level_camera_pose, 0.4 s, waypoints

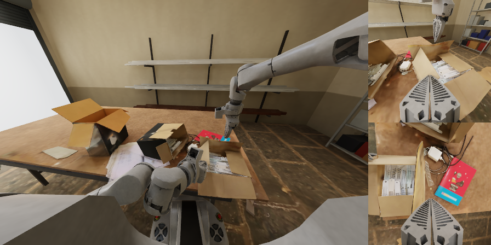R 274 389 565, 3 99 14, 15 -14 98, 0. L 104 438 390, 48 53 70, 82 0 -57, 0. Base. Camera 566, 0 45 89, 100 0 0
R569597391503599514515486598000 L526609348548553570582500443000 B500500500

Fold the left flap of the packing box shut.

R568599391503599514515486598000 L529613348547553570582501443000
